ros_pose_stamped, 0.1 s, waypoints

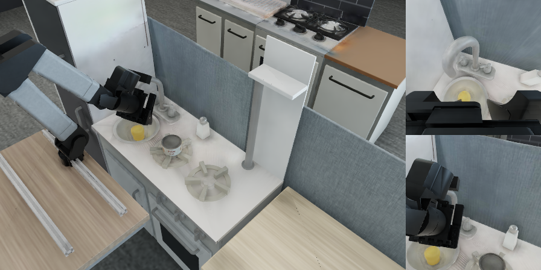R 259 38 53, 69 25 -68, 34 -94 -1, 64. Camera -179 -695 796, 50 51 -70, 71 -70 0
pose: {position: {x: 0.2589, y: 0.0379, z: 0.0532}, orientation: {x: -0.904, y: -0.156, z: -0.391, w: 0.070}}
gripper: {position: 0.0642}

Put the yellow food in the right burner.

pose: {position: {x: 0.2458, y: 0.0491, z: 0.0496}, orientation: {x: -0.911, y: -0.152, z: -0.379, w: 0.063}}
gripper: {position: 0.0640}
